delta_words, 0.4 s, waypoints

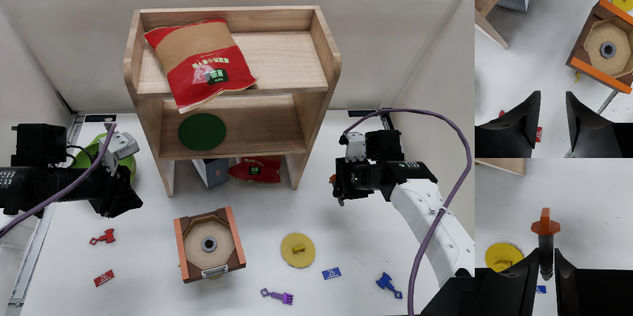R 281 691 371, -20 85 49, 97 11 20, 16. L -206 559 284, 63 65 42, 65 -16 -74, 29. Camera 831, 1 83 56, 100 -2 0

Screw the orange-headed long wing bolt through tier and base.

R left 79 up 82 near 53 tipaway 15 ccw 26 tipleft 5 close 16 L right 115 up 45 near 29 tipaway 29 cw 32 tipright 9 open 1
